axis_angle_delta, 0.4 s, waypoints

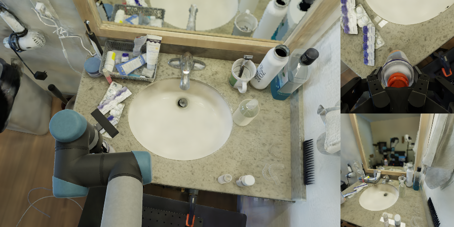R 312 190 154, 0 -1 -100, -64 -76 1, 61. Camera 186 -56 1014, 30 3 -95, 11 -99 0

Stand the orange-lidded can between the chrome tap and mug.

position: 11.7 -9.7 0.6; rotation: 0.00 0.00 -1.00 7.2; gripper: 2.1
